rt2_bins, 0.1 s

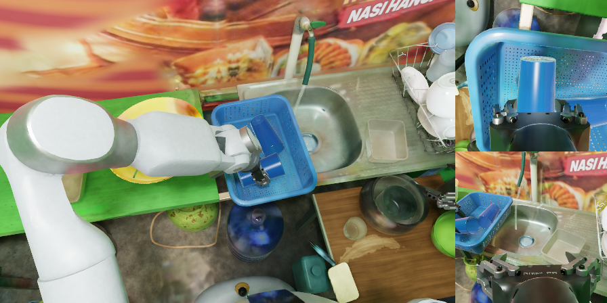R 297 -466 338, 74 30 -60, 37 -93 0, 102. L 432 -94 173, 15 -38 -91, 98 20 7, 65. Camera 103 66 1034, 43 -7 -90, -15 -99 0

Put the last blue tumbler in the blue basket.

0 128 128 128 128 128 128 0 127 128 127 128 128 128 48
